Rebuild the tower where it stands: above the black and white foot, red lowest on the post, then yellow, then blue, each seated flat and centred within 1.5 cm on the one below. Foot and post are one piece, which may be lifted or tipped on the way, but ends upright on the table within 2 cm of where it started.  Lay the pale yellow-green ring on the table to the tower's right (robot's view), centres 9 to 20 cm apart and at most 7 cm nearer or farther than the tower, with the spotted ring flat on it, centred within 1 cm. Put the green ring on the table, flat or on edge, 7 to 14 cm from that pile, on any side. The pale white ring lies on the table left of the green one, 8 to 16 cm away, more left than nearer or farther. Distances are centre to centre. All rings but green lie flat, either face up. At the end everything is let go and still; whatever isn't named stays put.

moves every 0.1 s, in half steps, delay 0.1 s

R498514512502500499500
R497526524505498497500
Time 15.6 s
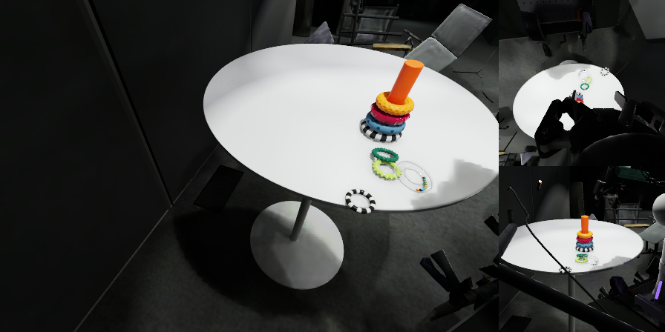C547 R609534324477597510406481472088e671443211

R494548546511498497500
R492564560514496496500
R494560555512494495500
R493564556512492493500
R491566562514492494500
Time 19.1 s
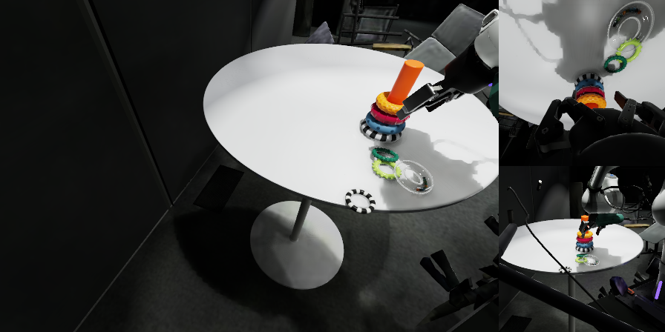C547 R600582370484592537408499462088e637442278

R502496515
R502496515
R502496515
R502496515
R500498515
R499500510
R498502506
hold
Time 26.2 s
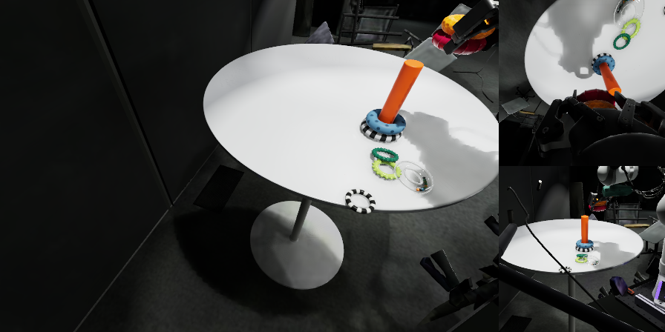C547 R616551379491591541402500478086e653434258

R549556498502510499490
R537568501502506499490
R533586502
R529574502501504498490
R528580504
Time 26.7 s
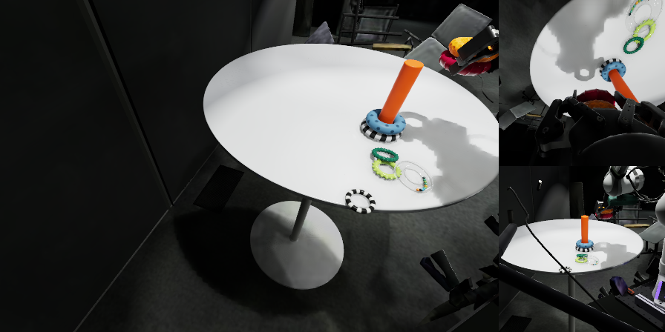C547 R624562377493591542401499485086e651435263

R525582506501502498490
R525590506
R520578504
R522584505501500496490
R523586507
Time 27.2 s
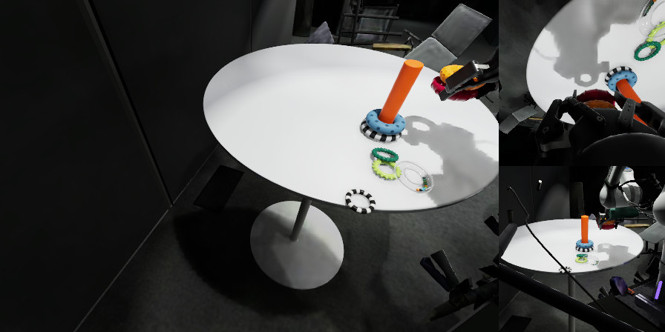C547 R627577376494591541401499488086e644439274

R522592509
R517594513
R513590519501500498490
R507578525
R504556528
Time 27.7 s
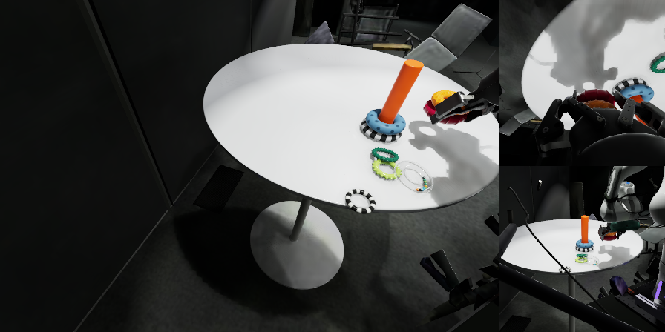C547 R629592375495591541401500489086e642446287

R501546530
R501538530
R500532527
R501530523
R502526521
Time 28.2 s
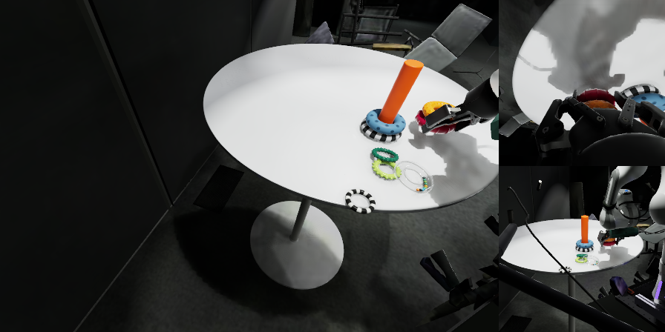C547 R629600376496591541401500489086e641452295

R500524519
R501522517
R501522517
R501520517
R502514515
